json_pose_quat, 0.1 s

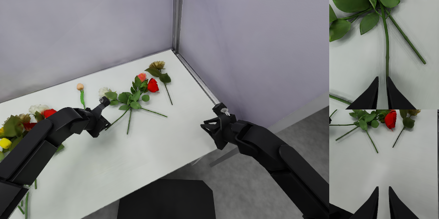R 433 -116 131, 53 56 -64, 72 -69 0, 16. L 462 266 50, 34 -28 -90, -63 -78 1, 13. Base. Camera 220 26 606, 50 1 -87, 3 -100 1
{"right": {"position": [0.433, -0.116, 0.131], "rotation": [0.170, -0.832, -0.356, -0.390], "gripper": 0.016}, "left": {"position": [0.462, 0.266, 0.050], "rotation": [0.078, 0.919, -0.324, 0.212], "gripper": 0.013}, "base": [0.000, 0.000, 0.000]}

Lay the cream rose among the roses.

{"right": {"rotation": [0.170, -0.832, -0.356, -0.391]}, "left": {"position": [0.463, 0.261, 0.063], "rotation": [0.084, 0.919, -0.320, 0.216]}}
